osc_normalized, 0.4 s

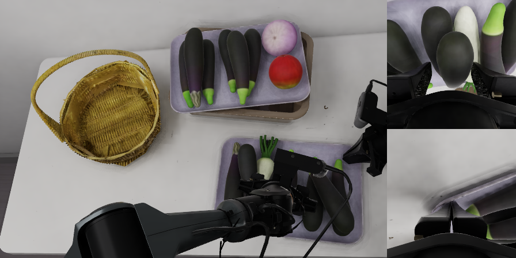R 319 -185 18, -5 61 -79, -90 31 30, 0. L 239 -29 61, 42 -9 -90, 30 95 5, 59. Camera 0 3 863, 42 16 -89, 3 -99 -17

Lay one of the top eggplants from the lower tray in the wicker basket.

[-0.006, 0.001, 0.001, 0.000, 0.000, 0.000, 1.00, -0.003, 0.002, 0.001, 0.000, 0.000, 0.000, -0.17]
